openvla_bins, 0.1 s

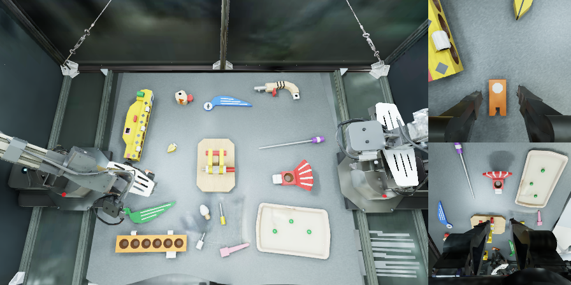R 294 32 529, -29 29 91, 3 95 -30, 24. L -223 101 805, 12 8 99, 90 40 -14, 40. Camera 828, 0 -32 -95

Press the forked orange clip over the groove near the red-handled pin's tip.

128 128 128 128 128 128 106 128 128 130 128 128 128 174
